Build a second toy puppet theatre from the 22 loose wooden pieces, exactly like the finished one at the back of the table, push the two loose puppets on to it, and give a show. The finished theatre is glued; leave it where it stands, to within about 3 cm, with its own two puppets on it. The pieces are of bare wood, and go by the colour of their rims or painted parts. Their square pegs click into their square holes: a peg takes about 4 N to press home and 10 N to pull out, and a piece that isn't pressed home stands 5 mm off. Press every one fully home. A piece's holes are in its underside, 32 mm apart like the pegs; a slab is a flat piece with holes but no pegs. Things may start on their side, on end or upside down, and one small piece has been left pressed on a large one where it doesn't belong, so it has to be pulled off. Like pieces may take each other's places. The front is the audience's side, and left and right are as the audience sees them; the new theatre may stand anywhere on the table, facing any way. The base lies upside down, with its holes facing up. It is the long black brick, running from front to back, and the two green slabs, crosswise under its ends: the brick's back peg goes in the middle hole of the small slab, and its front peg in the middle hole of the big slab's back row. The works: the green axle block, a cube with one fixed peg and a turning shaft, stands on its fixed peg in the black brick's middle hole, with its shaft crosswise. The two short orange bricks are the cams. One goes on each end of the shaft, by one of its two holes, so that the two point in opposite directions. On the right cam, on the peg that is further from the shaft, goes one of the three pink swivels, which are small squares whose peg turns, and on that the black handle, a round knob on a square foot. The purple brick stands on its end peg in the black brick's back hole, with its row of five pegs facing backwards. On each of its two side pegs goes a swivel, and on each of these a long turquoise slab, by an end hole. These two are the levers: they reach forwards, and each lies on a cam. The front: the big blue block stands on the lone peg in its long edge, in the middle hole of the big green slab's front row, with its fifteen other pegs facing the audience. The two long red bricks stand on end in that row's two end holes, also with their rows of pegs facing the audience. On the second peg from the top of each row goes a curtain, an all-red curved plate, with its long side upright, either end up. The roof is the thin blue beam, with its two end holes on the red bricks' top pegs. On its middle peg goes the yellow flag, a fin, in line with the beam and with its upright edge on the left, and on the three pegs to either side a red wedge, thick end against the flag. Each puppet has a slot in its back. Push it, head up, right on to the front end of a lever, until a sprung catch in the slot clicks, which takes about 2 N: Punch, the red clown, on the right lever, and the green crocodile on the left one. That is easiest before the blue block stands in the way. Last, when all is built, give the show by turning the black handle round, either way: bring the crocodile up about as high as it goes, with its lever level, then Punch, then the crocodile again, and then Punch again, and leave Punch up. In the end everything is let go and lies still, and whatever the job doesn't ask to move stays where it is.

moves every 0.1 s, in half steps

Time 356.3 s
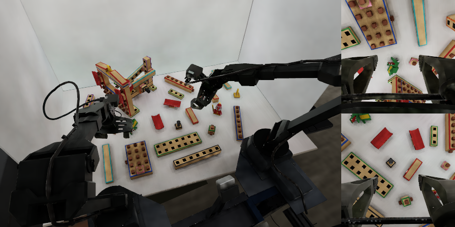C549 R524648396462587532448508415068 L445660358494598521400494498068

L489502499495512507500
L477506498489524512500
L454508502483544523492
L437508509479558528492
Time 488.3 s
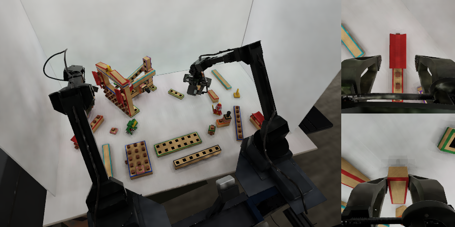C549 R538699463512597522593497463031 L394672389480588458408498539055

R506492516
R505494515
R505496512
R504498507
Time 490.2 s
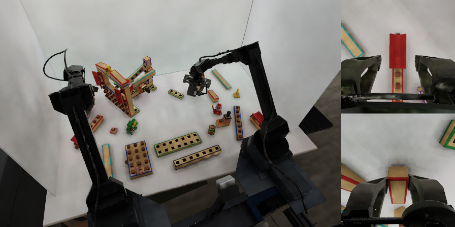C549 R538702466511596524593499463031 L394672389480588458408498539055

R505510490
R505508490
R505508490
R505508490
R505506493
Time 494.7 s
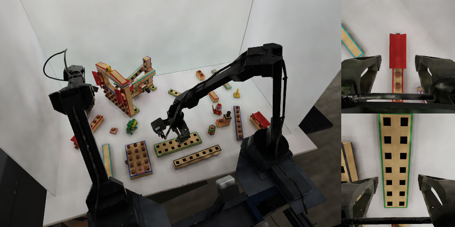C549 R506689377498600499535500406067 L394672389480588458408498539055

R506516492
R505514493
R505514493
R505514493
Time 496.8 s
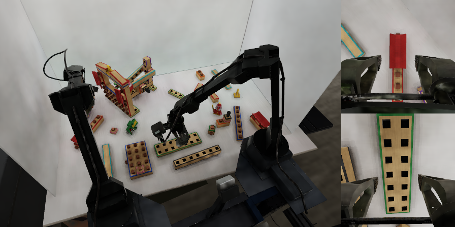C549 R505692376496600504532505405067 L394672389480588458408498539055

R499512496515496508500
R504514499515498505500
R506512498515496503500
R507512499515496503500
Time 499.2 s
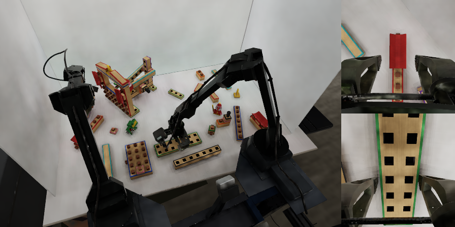C549 R507703376500600500535500406067 L394672389480588458408498539055

R492506499496504501500
R493502501
R495500504
R494500505
R494498505
R494498505
R494498505
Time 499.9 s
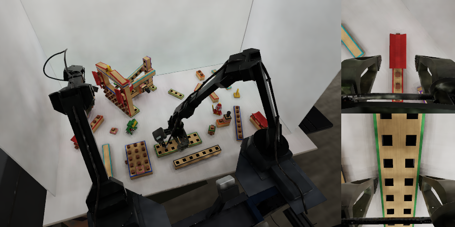C549 R506704376500600499534499406067 L394672389480588458408498539055

R497498503
hold
hold
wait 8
R498500501500500500460
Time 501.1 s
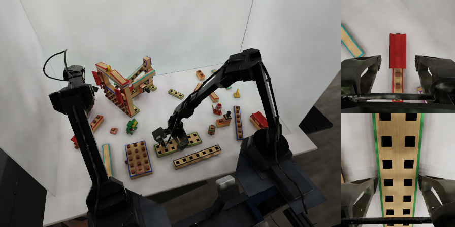C549 R506704376500600499534499406067 L394672389480588458408498539055

R498500501500500500460
R498500501500500500460
R500500500500500500460
R500500500500500500460
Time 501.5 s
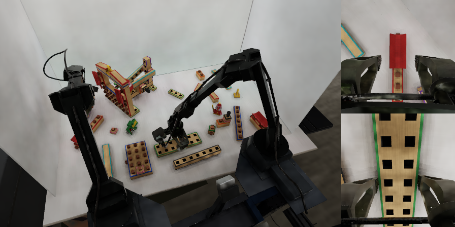C549 R506704376500600499534499406063 L394672389480588458408498539055

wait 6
R508478501497500497490
R514454501498500494490
R509430535500500494490
R505420567505502496490
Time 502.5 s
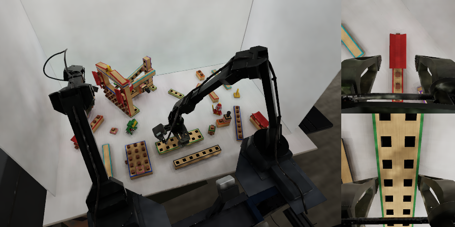C549 R508697378504600498534497406063 L394672389480588458408498539055

R499432625510504497490
R499446664513504497490
R500474684507514499490
R506504682498524501490
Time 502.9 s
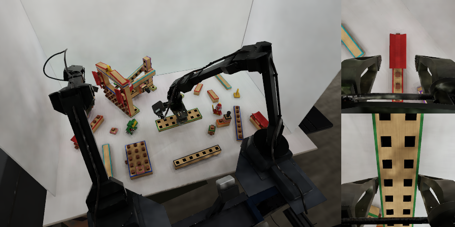C549 R507689402505600503531501405063 L394672389480588458408498539055

R502528649494526508490
R494542616490526513490
R486550557494514511490
R485554513497504505490
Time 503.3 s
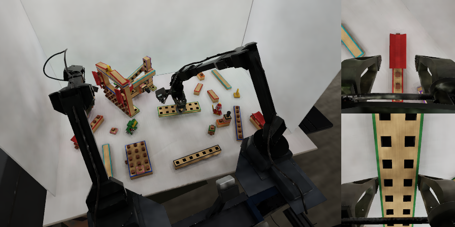C549 R508696425500600498516498401063 L394672389480588458408498539055

R485534495
R486514493
R488502495
R490500495
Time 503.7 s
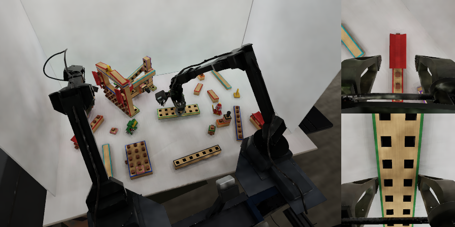C549 R508700425500600498516498401063 L394672389480588458408498539055

R490500495
R492498497
R495498497
hold
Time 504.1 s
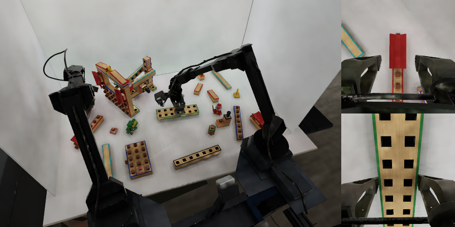C549 R507700424499600498517498401063 L394672389480588458408498539055

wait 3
R496504498
R495508497
R492512497
R495516497
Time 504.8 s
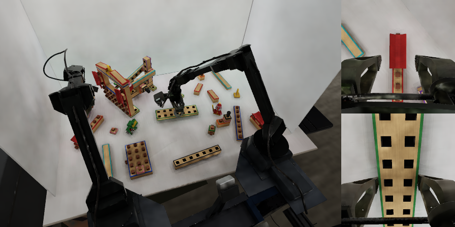C549 R506701423499600498518498402063 L394672389480588458408498539055

R499518498
R502514499
R502512499
R504512499
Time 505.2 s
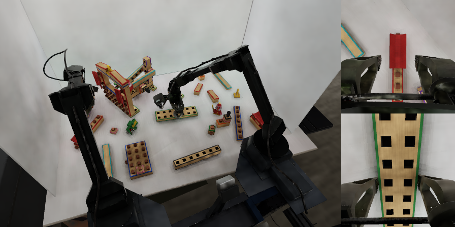C549 R505703423499600498518499402063 L394672389480588458408498539055

R503510500
R504508499
R506508498
R503506497
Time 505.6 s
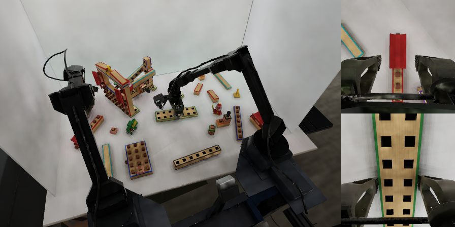C549 R505704424499600499518499402063 L394672389480588458408498539055

R506506498
R506506498
R506506498
R506506498
R505506496
R507506496
R507504496
R500500500500500500490
hold
R503498500
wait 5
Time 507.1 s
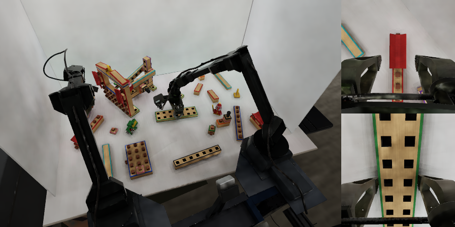C549 R505704424499600499518499402063 L394672389480588458408498539055

R503500500500500500514
R501498502500500500506
R500498500500500500505
R500498500
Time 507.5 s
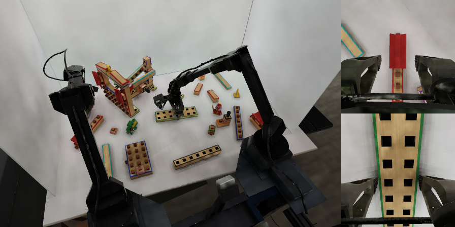C549 R505704424499600499518499402068 L394672389480588458408498539055

R500500500
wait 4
R503478497499500498500
R509458495496502495500
R509424511497510497500
R507404526499518498500
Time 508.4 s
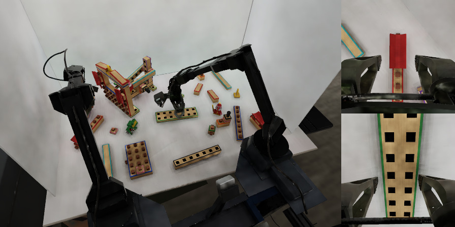C549 R507698422502600495515495401068 L394672389480588458408498539055

R503412574498548501484
R500428619500576503484
R515450646501590502490
R529472650502592496500
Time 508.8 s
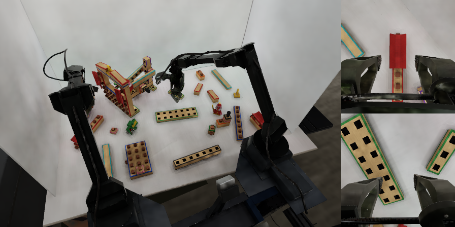C549 R509687441500600494470494405052 L394672389480588458408498539055

R521484641506574498500
R509490633513558500500
R495514589511530501500
R489536546508510501500
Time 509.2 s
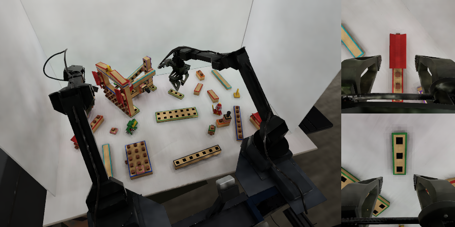C549 R511688459499600497441498419051 L394672389480588458408498539055

R491526521
R490510513
R489494512
R491492511
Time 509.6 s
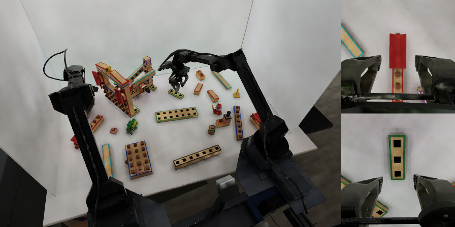C549 R511691460500600498441498419051 L394672389480588458408498539055

R491490511
R491492508
R492494507
R493496504
